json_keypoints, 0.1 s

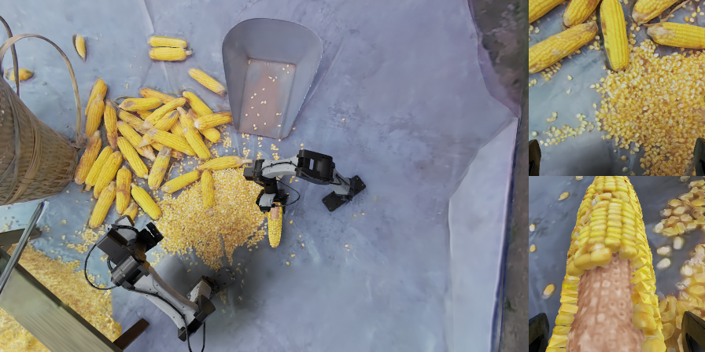R 111 -49 34, -74 33 -59, 57 77 -28, 85. L 276 392 300, 46 0 -89, 1 -100 1, 98. Camera 22 60 1320, 18 -12 -98, -57 -82 0
{"right": {"points": [199.8, -88.5, 104.8, 81.1, -89.2, 49.3, 141.2, -8.1, 19.5]}, "left": {"points": [221.4, 392.9, 406.9, 276.6, 333.2, 300.6, 275.5, 451.4, 299.5]}}

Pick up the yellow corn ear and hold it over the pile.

{"right": {"points": [197.5, -90.8, 103.3, 79.1, -91.6, 47.7, 138.9, -12.0, 16.9]}, "left": {"points": [221.4, 392.9, 406.9, 276.7, 333.2, 300.7, 275.6, 451.4, 299.6]}}
